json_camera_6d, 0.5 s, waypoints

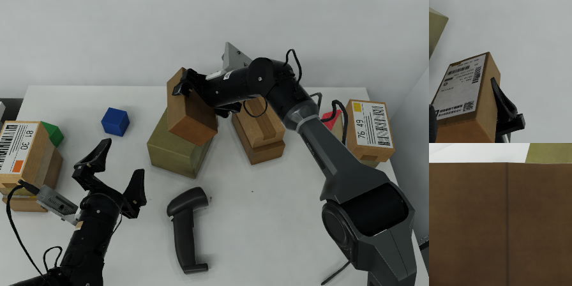R -47 -92 747, -64 8 77, 73 38 57, 78. L -167 34 638, 18 -79 59, -46 -60 -65, 93. Camera 779, 3 -55 -83
{"right": {"position": [-0.047, -0.092, 0.747], "rotation": [0.246, -0.922, 0.299, 0.731, 0.379, 0.567], "gripper": 0.078}, "left": {"position": [-0.167, 0.034, 0.638], "rotation": [-0.868, 0.160, 0.470, -0.464, -0.597, -0.654], "gripper": 0.093}}

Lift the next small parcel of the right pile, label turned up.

{"right": {"position": [-0.115, -0.082, 0.719], "rotation": [0.289, -0.848, 0.445, 0.543, 0.528, 0.653], "gripper": 0.037}, "left": {"position": [-0.165, 0.031, 0.634], "rotation": [-0.864, 0.149, 0.480, -0.468, -0.588, -0.660], "gripper": 0.094}}
